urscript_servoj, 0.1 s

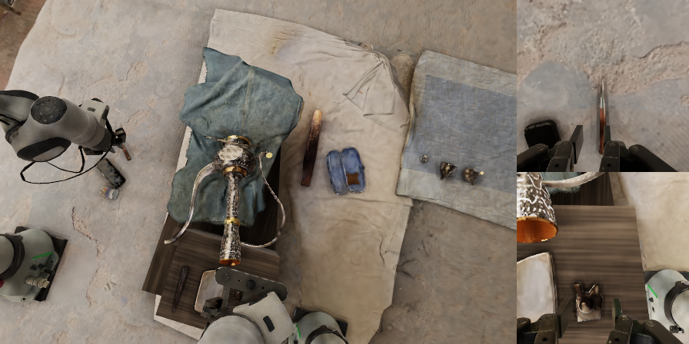R joints 12 -69 35 -148 31 83 29, 106 -223 367, 0 -4 -100, 1 -100 4, 47. L joints 25 14 -43 -150 28 158 -88, 395 320 49, 1 2 -100, 71 -71 -1, 26. Camera 277 -207 1045, 16 5 -99, 27 -96 0
servoj([0.2084, -1.1970, 0.6107, -2.5829, 0.5400, 1.4420, 0.5093]) # right
rq_move(117) # right
servoj([0.4398, 0.2411, -0.7440, -2.6149, 0.4885, 2.7513, -1.5354]) # left
rq_move(178) # left

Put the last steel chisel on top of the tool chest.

servoj([0.2417, -1.2499, 0.6275, -2.6580, 0.6027, 1.4870, 0.5221]) # right
rq_move(116) # right
servoj([0.3632, 0.3513, -0.6467, -2.5639, 0.5889, 2.7837, -1.6050]) # left
rq_move(179) # left
